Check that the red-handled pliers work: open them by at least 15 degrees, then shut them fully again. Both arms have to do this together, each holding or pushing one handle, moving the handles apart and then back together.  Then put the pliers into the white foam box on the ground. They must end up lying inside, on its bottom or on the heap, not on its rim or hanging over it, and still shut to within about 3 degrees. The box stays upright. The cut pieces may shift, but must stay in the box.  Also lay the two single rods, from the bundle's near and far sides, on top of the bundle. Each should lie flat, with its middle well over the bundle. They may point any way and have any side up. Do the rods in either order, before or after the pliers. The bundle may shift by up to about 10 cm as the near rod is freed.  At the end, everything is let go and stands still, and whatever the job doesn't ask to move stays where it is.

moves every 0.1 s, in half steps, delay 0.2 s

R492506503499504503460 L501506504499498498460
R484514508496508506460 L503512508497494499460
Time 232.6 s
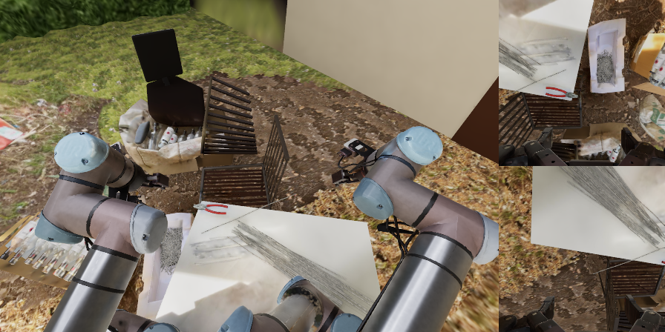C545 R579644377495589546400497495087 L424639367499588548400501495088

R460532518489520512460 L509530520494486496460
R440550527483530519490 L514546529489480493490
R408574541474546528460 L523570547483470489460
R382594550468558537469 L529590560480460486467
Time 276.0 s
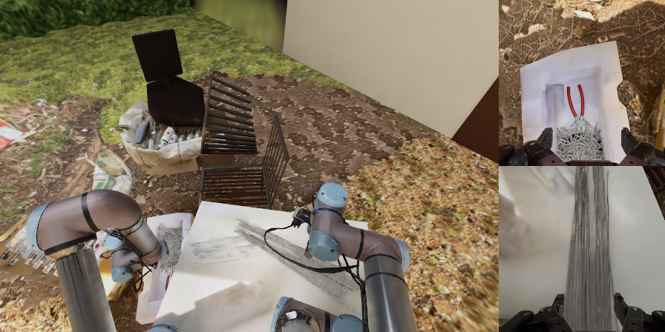C545 R556704351500600500551500586073 L370806372512599504401512502088

hold
hold
hold
hold
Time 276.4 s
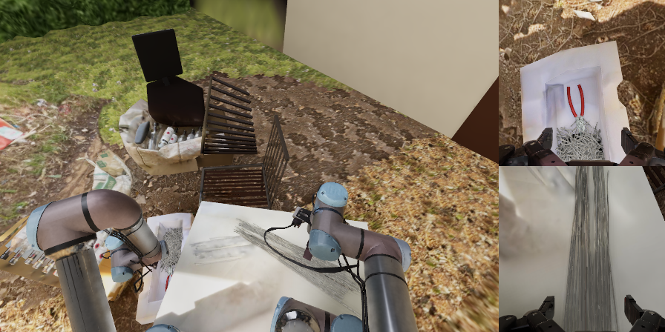C545 R556704351500600500551500586087 L370806372512599504401512502088

hold
hold
hold
hold
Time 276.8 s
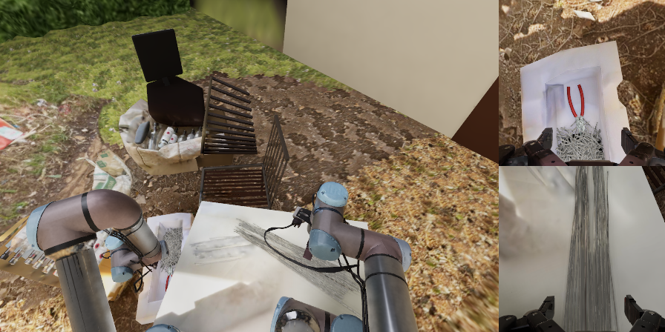C545 R556703351500600500551500586087 L370806372512599504401512502088

hold
hold
hold
hold
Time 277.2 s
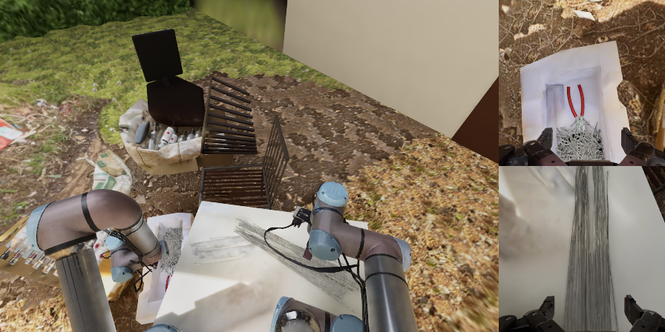C545 R556703351500600500551500586087 L370806372512599504401512502088

hold
hold
hold
hold
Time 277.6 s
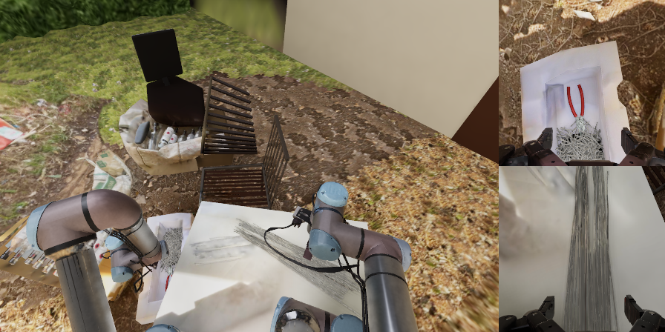C545 R556703351500600500551500586087 L370806372512599504401512502088

done
